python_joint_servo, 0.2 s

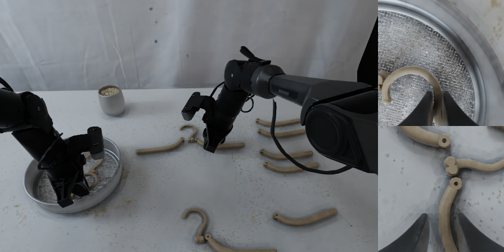R joints 21 141 -116 12 59 -58, 488 -77 24, 14 23 -96, 95 -31 6, 28. L joints -10 110 -64 -17 43 76, 349 212 24, 5 -17 -98, -95 -31 1, 7. Camera 2 -16 485, 77 -1 -64, -2 -100 -1
right.servo_j([0.370, 2.461, -2.031, 0.217, 1.038, -1.007])
right.gripper.move(0.028)
left.servo_j([-0.181, 1.919, -1.112, -0.290, 0.759, 1.325])
left.gripper.move(0.007)

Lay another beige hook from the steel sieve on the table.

right.servo_j([0.357, 2.416, -2.018, 0.205, 1.069, -1.005])
right.gripper.move(0.030)
left.servo_j([-0.228, 1.844, -1.253, -0.223, 0.940, 1.155])
left.gripper.move(0.000)
